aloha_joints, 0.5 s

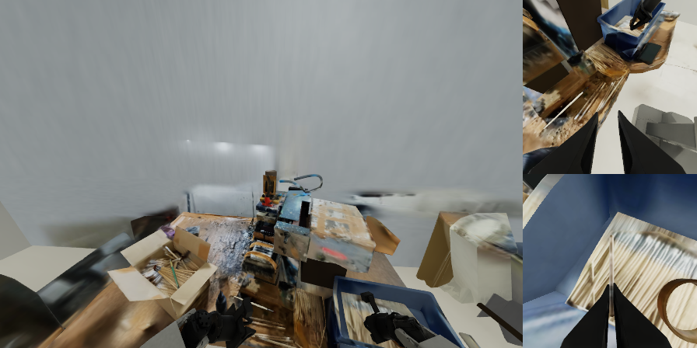R joints 7 -46 14 96 -47 -46 -3, 511 -386 82, 49 12 -86, 20 -98 -3, 5. L joints 8 51 -40 -112 24 27 29, 454 95 195, 30 -71 -64, -93 -37 -1, 30. Torso joints -54. Base. Camera 145 58 885, 94 0 -33, 0 -100 0
[0.144, 0.899, -0.704, -1.948, 0.420, 0.475, 0.509, 0.33, 0.130, -0.808, 0.247, 1.670, -0.820, -0.809, -0.055, 0.06, -0.054, 0.000, 0.000, 0.000]

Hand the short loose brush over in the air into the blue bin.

[0.144, 0.899, -0.704, -1.948, 0.420, 0.475, 0.509, 0.33, 0.064, -0.829, 0.333, 1.587, -0.858, -0.758, -0.069, 0.00, -0.054, 0.000, 0.000, 0.000]
